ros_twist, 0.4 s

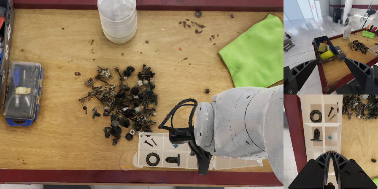R 285 -156 25, 1 7 -100, 100 -4 0, 3. L 259 414 233, 75 -30 -59, -39 -92 -2, 90. Camera 162 -24 918, 26 0 -96, 2 -100 0

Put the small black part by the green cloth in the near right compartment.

right_twist: {linear: {x: -0.001, y: 0.001, z: 0.001}, angular: {x: 0.00, y: 0.00, z: -0.01}}
right_gripper: {position: 0.018}
left_twist: {linear: {x: 0.000, y: 0.000, z: 0.000}, angular: {x: 0.00, y: 0.00, z: 0.00}}
left_gripper: {position: 0.090}
